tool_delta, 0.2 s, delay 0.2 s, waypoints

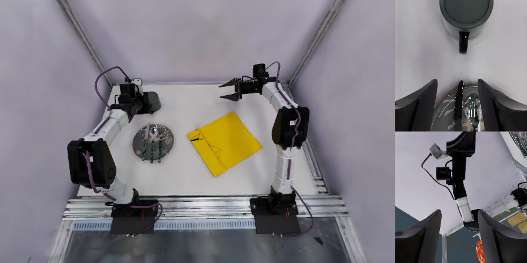R 104 628 588, -97 23 10, 12 78 -62, 45. L -291 711 563, -3 65 76, 100 1 3, 50. Camera 855, -2 86 51, 100 2 0

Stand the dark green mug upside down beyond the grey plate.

R500500500499500500500 L502503498498501500499
